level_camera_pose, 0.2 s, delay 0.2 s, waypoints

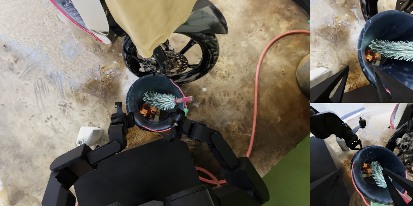R 35 794 32, -80 53 28, 33 0 95, 99. L -154 902 78, 6 85 52, 99 -11 7, 60. Camera 1155, -1 99 15, 100 1 0
R509698258420553528533500595099 L462726269506585552599489507060

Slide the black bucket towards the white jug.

R509698258420553529534500594099 L461726270505585552599489509060
